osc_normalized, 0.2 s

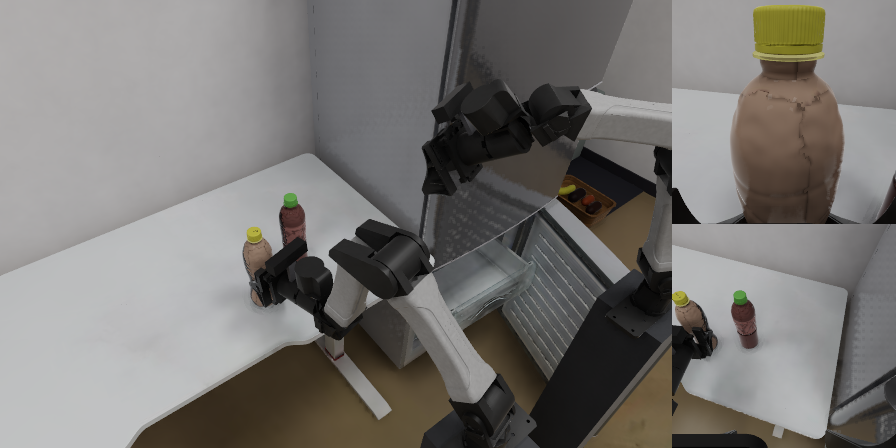R 343 74 347, 77 21 -60, 31 -95 6, 74. L 541 374 76, 96 24 -10, 24 -97 1, 51. Camera -139 645 913, 60 -42 -68, -58 -82 -1

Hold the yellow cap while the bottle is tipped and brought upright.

[-0.001, 0.000, -0.007, -0.003, 0.003, 0.001, -1.00, 0.001, 0.003, 0.009, 0.000, 0.000, 0.000, 0.67]
